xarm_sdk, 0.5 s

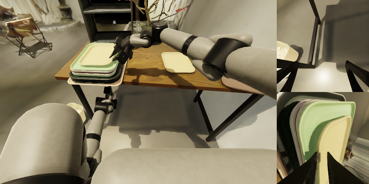R 581 187 95, 8 77 -63, 1 63 77, 17. L 584 278 -254, 73 14 -67, 1 -98 -19, 89. Base. Camera 63 59 375, 70 0 -71, 0 -100 1
right.set_servo_cartesian([581.5, 186.9, 95.1, 129.2, 2.6, 176.3])
right.set_gripper_position(165)
left.set_servo_cartesian([584.1, 278.5, -254.3, -163.7, -46.0, -11.4])
left.set_gripper_position(844)
base.move(0.0, 0.0, 0.0)

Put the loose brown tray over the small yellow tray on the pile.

right.set_servo_cartesian([577.9, 117.8, 129.2, 128.3, 2.4, 172.0])
right.set_gripper_position(169)
